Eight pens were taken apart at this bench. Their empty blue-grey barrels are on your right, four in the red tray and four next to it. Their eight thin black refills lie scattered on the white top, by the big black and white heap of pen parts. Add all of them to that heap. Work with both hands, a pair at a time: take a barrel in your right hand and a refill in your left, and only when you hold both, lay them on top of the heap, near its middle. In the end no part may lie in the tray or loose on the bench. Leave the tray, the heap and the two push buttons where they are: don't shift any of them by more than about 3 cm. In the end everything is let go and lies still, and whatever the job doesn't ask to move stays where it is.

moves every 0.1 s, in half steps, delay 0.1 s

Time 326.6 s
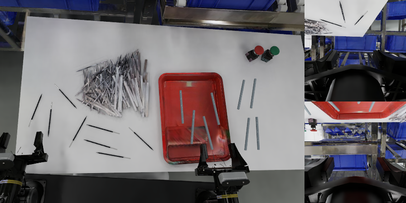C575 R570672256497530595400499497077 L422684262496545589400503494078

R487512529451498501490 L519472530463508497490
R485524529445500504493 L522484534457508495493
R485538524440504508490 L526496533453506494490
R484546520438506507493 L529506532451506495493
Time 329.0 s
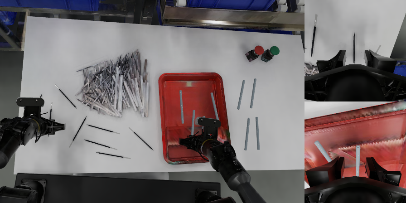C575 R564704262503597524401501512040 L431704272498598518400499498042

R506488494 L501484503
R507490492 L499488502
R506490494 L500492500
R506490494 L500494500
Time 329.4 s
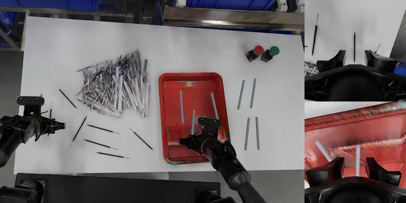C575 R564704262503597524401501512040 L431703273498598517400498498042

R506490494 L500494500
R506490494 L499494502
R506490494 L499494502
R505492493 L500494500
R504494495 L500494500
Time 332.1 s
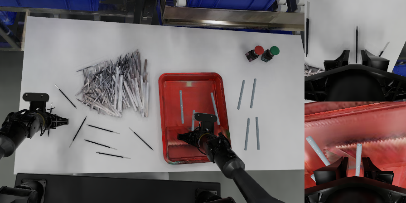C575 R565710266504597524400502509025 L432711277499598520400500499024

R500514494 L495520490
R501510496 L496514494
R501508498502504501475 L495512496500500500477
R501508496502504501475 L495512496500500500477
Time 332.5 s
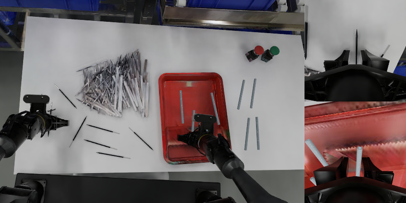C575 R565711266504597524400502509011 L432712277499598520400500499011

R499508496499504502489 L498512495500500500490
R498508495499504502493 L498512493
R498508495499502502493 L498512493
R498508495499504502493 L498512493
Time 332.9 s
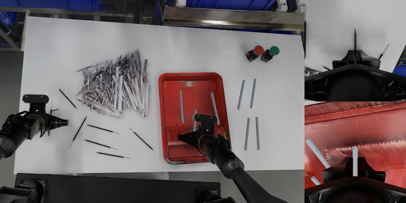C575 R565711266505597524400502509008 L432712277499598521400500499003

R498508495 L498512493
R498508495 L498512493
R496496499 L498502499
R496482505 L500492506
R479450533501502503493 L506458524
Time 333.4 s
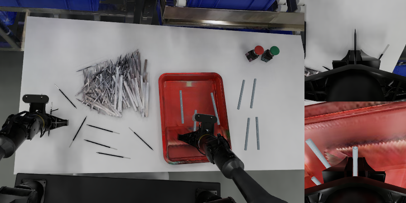C575 R565711266505597524401502510008 L432711277499598521400500499003

R461418560 L513424541
R439416593505500504493 L525414573503500499499
R426428609 L534422593
R429454602503502503493 L536448594503498497499
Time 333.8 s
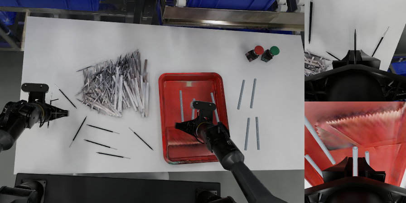C575 R558699280504596526400502509008 L435700288499598522400499500003

R436472589 L533470584
R456484556 L523484555
R472488535 L516488533
R486488514 L508490514
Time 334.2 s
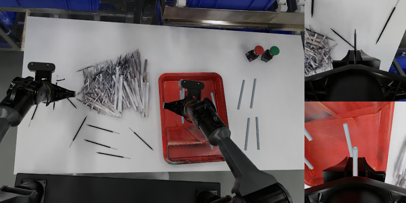C575 R549697292504597526400502509008 L438697299499598521400499500003

R494488506 L507492505
R497486503 L504492501
R497486501 L504490501
R497486501 L504490501
R497486503 L504490501
R497486503 L504490501
R497486503 L504490501
R497486501 L503490503
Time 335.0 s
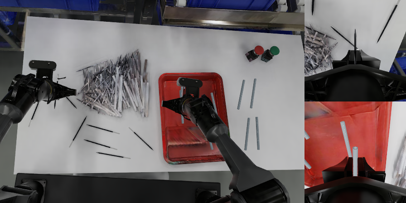C575 R549698292504597525400502510008 L439697300499598521400499499003

R497484503 L503492503
R497486501 L501492503
R497486501 L501494503
R497486501 L501494503
R497486501 L501494503
R497486501 L502494501
R497488503 L500494500
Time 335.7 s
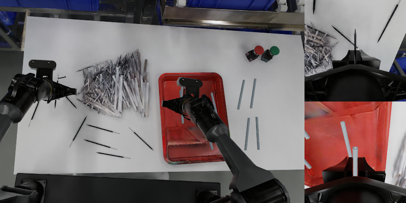C575 R549697292504597525401502510008 L439697300499598521400500499003

R497490503 L500496500
R497496501 L500496500
L500496500
L500496500
L500494500
L499496502
L500496500
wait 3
R494498500502498501493 L506496502502502501499
R487498500500496500493 L509496503
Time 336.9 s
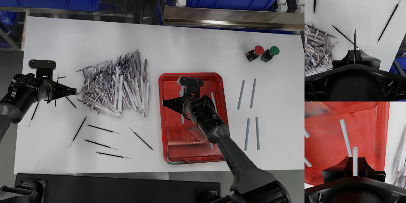C575 R549696293504596526401501511008 L439697300500598521400500499003

R457492506502490505493 L532490516
R429486513503486510493 L554484528
R393480520503484522493 L580482542498488499499
R370482523500482530493 L595486548497476501499
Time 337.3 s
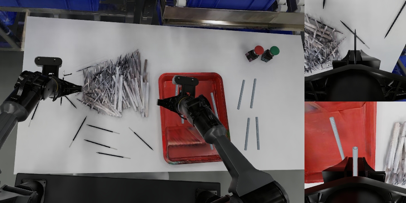C575 R539693294497596529400495506008 L448693304501597523400502498003

R358488523498482535493 L603492550497470501499
R352490521496482535493 L602496552499470502499
R363496520497480525493 L593506549501484503499
R371498521499480515493 L584512545501498504499
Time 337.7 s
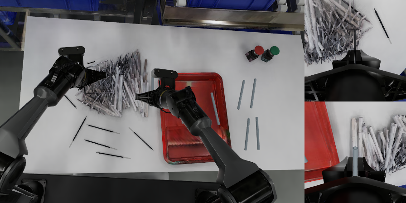C575 R516692298477594526403477497008 L467693312499598522402503482003

R403506516502482507493 L560520535502506505499
R428512512501486504493 L537524526502508505499
R457510508501492504493 L513518516502506505499
R478504509 L503508514503504503499
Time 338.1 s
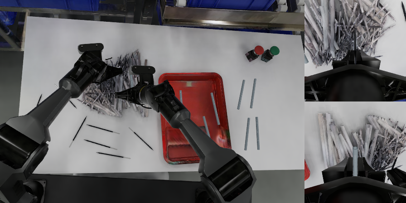C575 R503695299474594523404476489008 L476698316498598520401501485003

R487496506 L498496512506502502499
R492490505 L498490512508502503499
R492488505505498504493 L496490511508502503499
R492488505 L497490509506502502499
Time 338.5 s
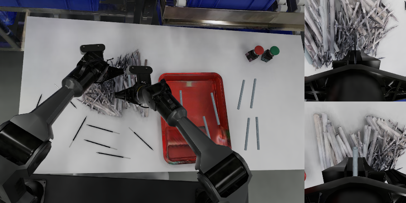C575 R503696299474594522404476489008 L476699316498598520401501485003

R492488505505498504493 L497490509506502502499
R492488505 L497490509506502502499
R492488505 L497490509506502502499
R492488505 L497490509506502502499
R494488506 L497490509506502502499
R494488506 L497490509506502502499
R494488506 L497492508
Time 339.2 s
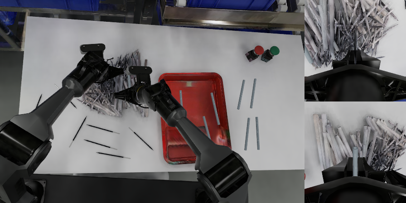C575 R502696299474594522404476489008 L475699317497598521401500486003

R494488506 L499494504
R494488506 L499494502
R494488506 L499494502
R494490506 L499494502
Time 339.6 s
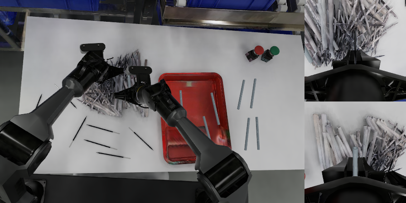C575 R502696299474594522404476488008 L475699317497598521401500486003

R496490505 L499494502
R497492503 L499494502
R499492504 L499494502
R499492504 L499494502
R499492504 L499494502
R499492504 L499494502
R499492504 L500494500
R499492504 L500496500
R499494502 L500496500
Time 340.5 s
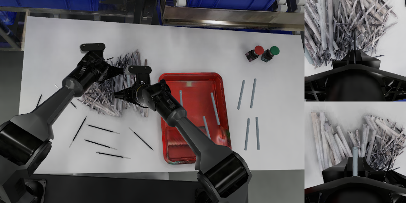C575 R502696300473594523404475488008 L475699317497598522401500486003

R499494502 L500496500
L500496500
L500496500
L500496500
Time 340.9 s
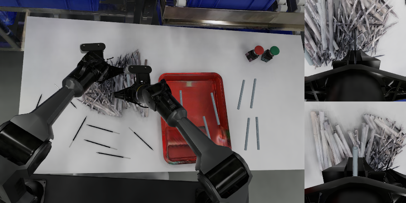C575 R501695300473593523404475488008 L475699317497598522401500486003

R489500502498500499493 L501500498498500499499
R475502504 L501504496496500499499
R465524502496500494493 L502510494
R465554498491500490493 L502518494494500498499
R479558492491502490493 L502518494494498498499
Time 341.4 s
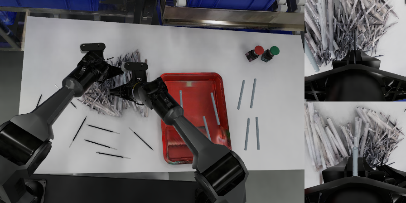C575 R496695302472593524404474487008 L475699317497597522401500486003

R495548492492502493493 L502520494
R506528496496502494493 L499518496
R507516498 L499516496
R506512500499502497515 L499514496496500501516
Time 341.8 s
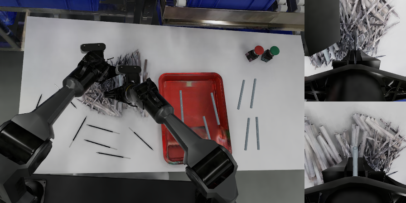C575 R494700301474594522404476488008 L476699317497598522401500486003

R506514500499502497515 L500514494496500501516
R509506499499502497511 L496506492496498501511
R512498496 L493498491
R548488486498506495500 L460488475494494500500
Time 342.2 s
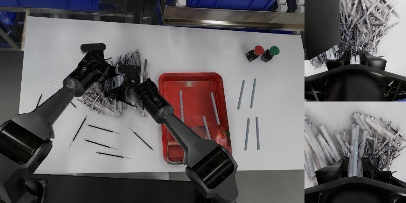C575 R494700301474594522404476488021 L476699317497598522401500486017

R581478476496510494500 L425476460494490500500
R623480466498508487508 L389478442491510501512
R650490463503504480508 L368488437489534500512
R664506458507492470514 L370502438492558499517
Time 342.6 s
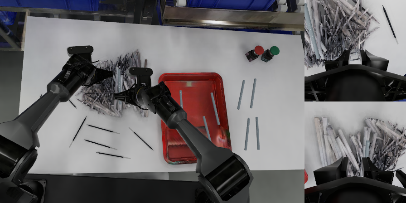C575 R509695296478595523403479492028 L461695310497598519400498490028

R667516457509484463511 L381510442492570497511
R665526456506486462506 L385518441497568497507
R665532456502492465500 L383526440499562496500
R654542458497506473500 L385536441499530496500
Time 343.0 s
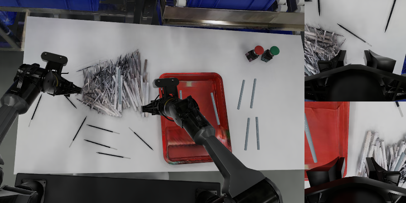C575 R534695289491596528401495485039 L439695301504598517404499527040

R641550458494518483500 L388542444498502495500
R609556465493520489500 L414548456496482494500
R581558470493518491500 L438550465496478494500
R550550480494510494500 L470542478496484494500
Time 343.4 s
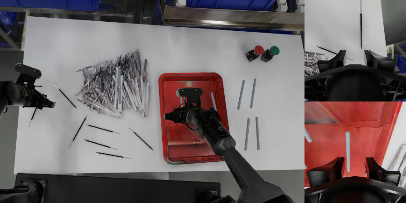C575 R552699285499596528400501494039 L422700293504598518404499526040

R531540484493506495500 L488534487496490494500
R519532488493502495500 L501524492496494494500
R516528487491502495500 L505522493496496492500
R514528486491502495500 L507520492494496494500
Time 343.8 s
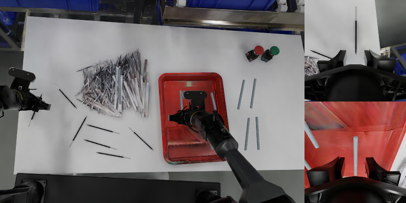C575 R554701285499596530400500496039 L420702292504598519403499524040

R514528486491502495500 L507520492494496494500
R514528486491502495500 L507518492494494494500
R514528486489502494500 L505518493494494494500
R514526486489500494500 L505518493494494494500
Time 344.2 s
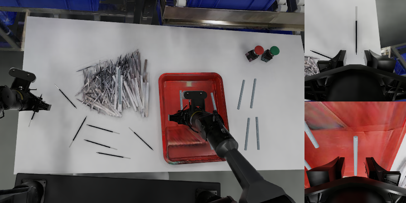C575 R554701285499595530400500496039 L421702292504598519403499525040

R514526484489500494500 L505518491494494494500
R514528484489500494500 L505518491494494494500
R514528486489502494500 L507518492494494494500
R514526486489502494500 L507518492494494494500
R514526484489502494500 L505518491494494494500
R514526484489500494500 L505518493494496494500
R514528486489500494500 L505518493494496494500
R514528486489500494500 L507518492494494494500
R514526484489502494500 L507518492494494494500
R514526486489502494500 L507518492494494494500
R514536486489502494500 L505528493494494494500
R514546486489500494500 L504536495494494494500
R516564487489502494500 L505552498494494494500
R516578485487502495500 L505566498492494493500
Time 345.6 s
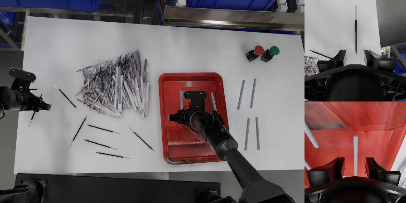C575 R554703285499595530400501496039 L421703293504598520403499524040

R517578483487502495485 L506566496491494495483
R517570483488502493485 L505560493491494495483
R516560480489502494492 L504552489491494495491
R516552478489502494500 L505550485491494495500
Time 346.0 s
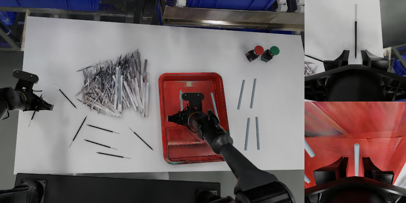C575 R555709285500596529400501497025 L420709294504598520403499524024

R513548475489500496500 L505546481491494495500
R514544473489500496500 L506544477491494495500
R514540473489500496500 L506536479491494495500
R513538475487500495500 L506532483491494495500
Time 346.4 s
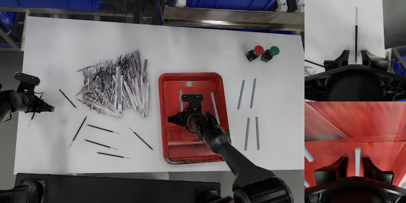C575 R555711285500595530400501497025 L420711293504598520403499523024

R513538475487500495475 L506532483489494494476
R513538475487500495475 L506532483489494494476
R514538473487500495489 L508532479489496494490
R512538473487500495493 L508532479489496494500
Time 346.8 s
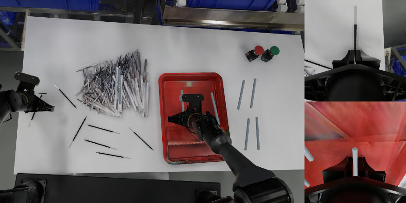C575 R555711285500595531400501497008 L420711293503598521403498523002

R512538473485500495493 L508532479489494494500
R512538473485500495493 L508532479489494494500
R512538473487500495493 L508532477488494493499
R512538473485500495493 L508532479488494493499
R510524478487500495493 L505524485489494494499
R510510484487500495493 L505516491489494494499
R494470504488500493493 L508484495490494492499
